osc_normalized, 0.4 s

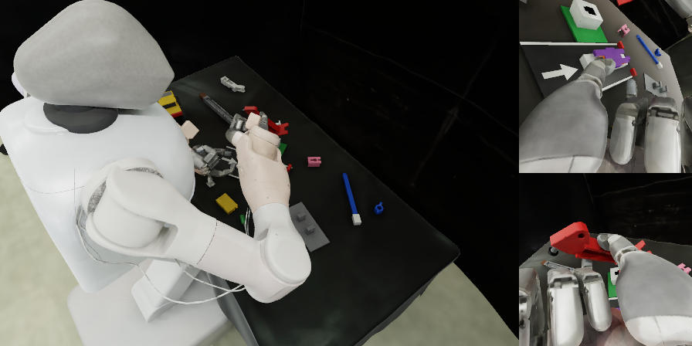R 453 45 210, 79 61 9, 47 -70 54, 20, tips -43 -82 197, -41 -110 196, -22 -78 97, -3 -80 91, 16 -85 80. L 341 40 90, 94 -32 -10, -33 -94 -8, 32, tips -45 76 196, -43 117 196, -25 78 97, -3 80 93, 15 86 83. Camera -18 -594 950, 36 49 -79, 80 -61 -1

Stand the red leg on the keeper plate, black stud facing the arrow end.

[-0.071, -0.127, -0.152, 0.214, 0.461, -0.129, 0.92, 0.000, 0.000, 0.000, 0.000, 0.000, 0.000, 0.000, 0.000, 0.000, 0.000, 0.000, 0.000, 0.000, 0.000, 0.000, 0.000, 0.000, 0.000, 0.000, 0.000, 0.000, 0.30, 0.000, 0.000, 0.000, 0.000, 0.000, 0.000, 0.000, 0.000, 0.000, 0.000, 0.000, 0.000, 0.000, 0.000, 0.000]
